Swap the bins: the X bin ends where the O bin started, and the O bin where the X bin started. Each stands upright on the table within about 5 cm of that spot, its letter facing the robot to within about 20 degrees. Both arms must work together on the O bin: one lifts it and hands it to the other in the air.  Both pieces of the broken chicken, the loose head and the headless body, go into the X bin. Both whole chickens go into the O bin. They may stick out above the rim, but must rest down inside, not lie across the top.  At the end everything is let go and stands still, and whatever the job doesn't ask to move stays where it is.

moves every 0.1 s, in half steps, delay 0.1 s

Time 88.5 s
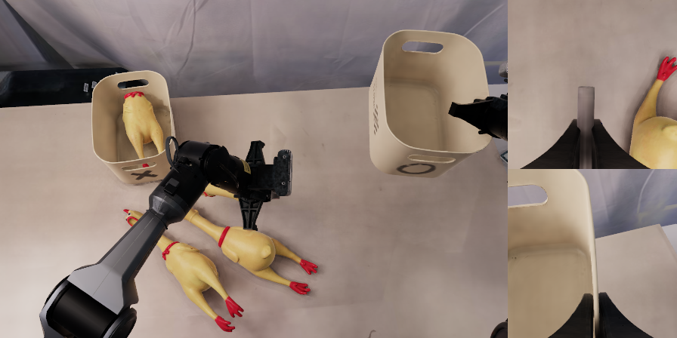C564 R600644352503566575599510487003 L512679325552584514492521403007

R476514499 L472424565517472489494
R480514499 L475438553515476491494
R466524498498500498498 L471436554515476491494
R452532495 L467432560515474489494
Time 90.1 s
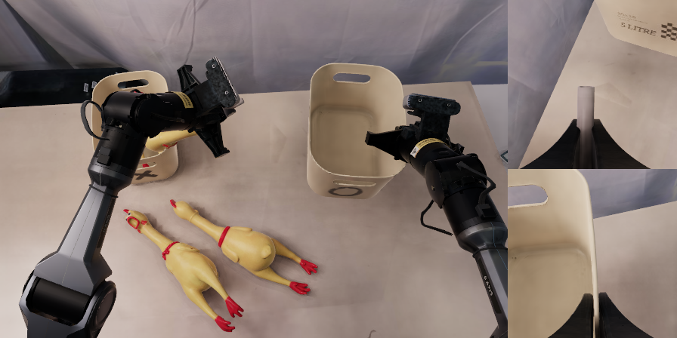C564 R569662348503568573599509488003 L489651356550569553542534416007

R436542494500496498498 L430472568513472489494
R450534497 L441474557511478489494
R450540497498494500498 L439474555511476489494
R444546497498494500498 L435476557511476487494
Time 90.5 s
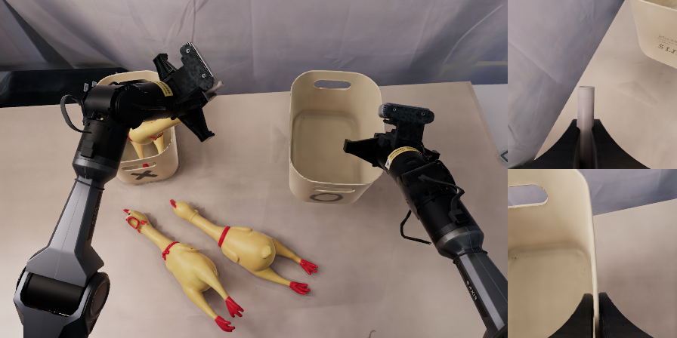C564 R560666347501567574599509490003 L480649363547565560551535422007

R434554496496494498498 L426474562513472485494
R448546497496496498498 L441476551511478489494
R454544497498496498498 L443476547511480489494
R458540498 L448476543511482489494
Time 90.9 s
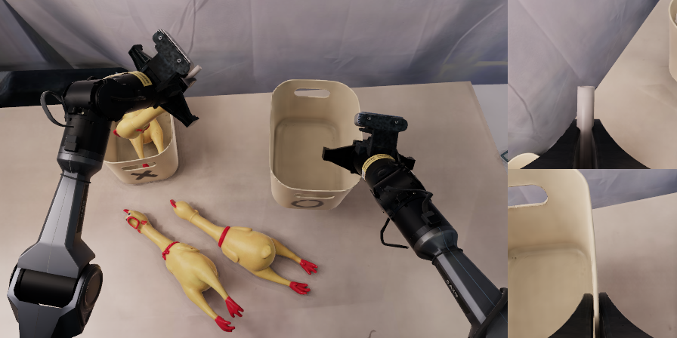C564 R550672347499568573599510491003 L470647371542561567562534430007

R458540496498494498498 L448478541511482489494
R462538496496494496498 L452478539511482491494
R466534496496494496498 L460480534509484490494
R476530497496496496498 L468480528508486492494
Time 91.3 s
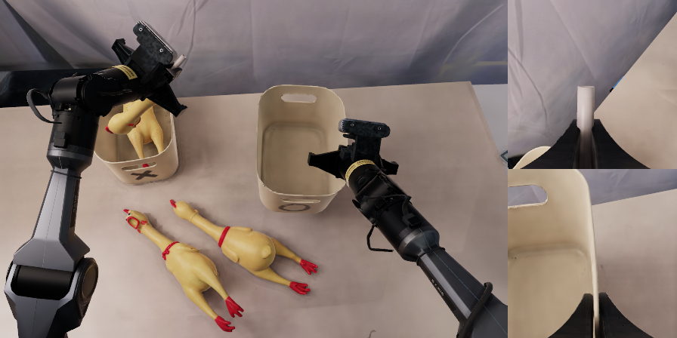C564 R545675346498568573599511493003 L464646375540558571568533435007

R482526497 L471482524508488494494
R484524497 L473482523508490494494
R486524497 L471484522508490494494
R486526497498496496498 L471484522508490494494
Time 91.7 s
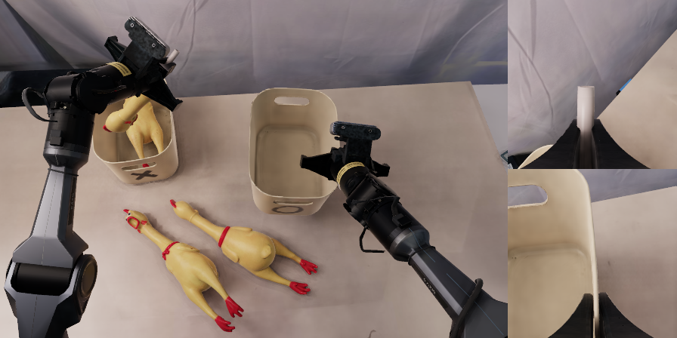C564 R541677346497568573599511493003 L461646377539556573571532438007

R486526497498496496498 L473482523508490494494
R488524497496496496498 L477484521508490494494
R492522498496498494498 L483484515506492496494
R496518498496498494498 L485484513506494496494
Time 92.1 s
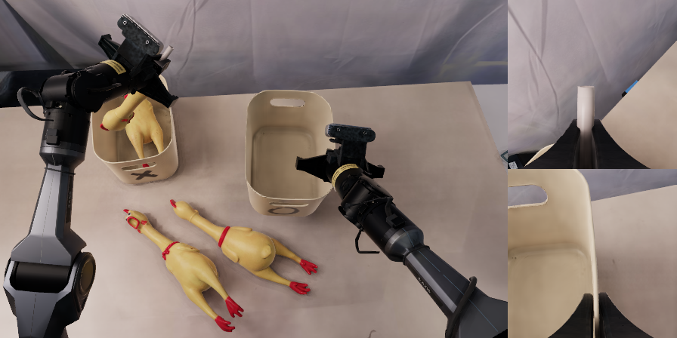C564 R539678346496568573599512494003 L459645379538555575573532440007

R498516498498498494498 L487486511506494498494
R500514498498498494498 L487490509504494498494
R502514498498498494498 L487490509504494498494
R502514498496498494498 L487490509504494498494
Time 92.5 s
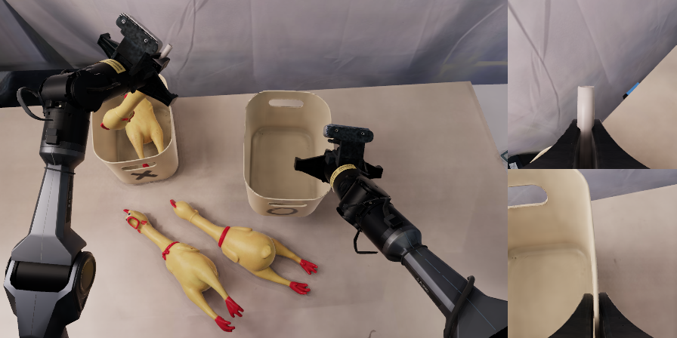C564 R539678346496568573599512494003 L459645379538554575574531440007

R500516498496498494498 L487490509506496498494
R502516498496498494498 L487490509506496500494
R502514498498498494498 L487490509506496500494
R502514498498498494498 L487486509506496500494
